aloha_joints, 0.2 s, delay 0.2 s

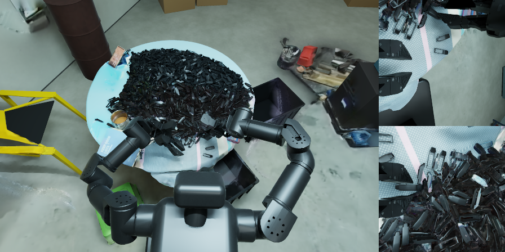R joints -105 -39 116 -100 -81 41 7, 535 -75 56, 30 33 -89, 92 -36 17, 25. L joints -47 44 -47 -103 14 37 -81, 407 66 74, -20 -64 -74, -98 19 11, 26. Camera -117 29 1174, 53 0 -85, 3 -100 2
[-0.827, 0.769, -0.820, -1.800, 0.237, 0.654, -1.414, 0.24, -1.832, -0.680, 2.027, -1.753, -1.407, 0.720, 0.121, 0.24]

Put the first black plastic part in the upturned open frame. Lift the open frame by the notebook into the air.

[-1.134, 0.867, -1.191, -1.896, -0.123, 0.936, -1.421, 0.24, -1.832, -0.680, 2.027, -1.753, -1.407, 0.720, 0.121, 0.24]
